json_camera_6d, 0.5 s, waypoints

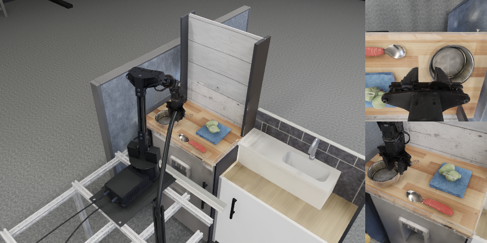R -28 -20 1334, 0 76 65, -75 -43 51, 34. Camera 902, 0 -77 -64
{"arm": {"position": [-0.028, -0.020, 1.334], "rotation": [-0.666, 0.487, -0.565, -0.746, -0.431, 0.509], "gripper": 0.034}}

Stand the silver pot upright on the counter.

{"arm": {"position": [-0.033, 0.004, 1.362], "rotation": [-0.702, 0.458, -0.545, -0.712, -0.448, 0.541], "gripper": 0.034}}
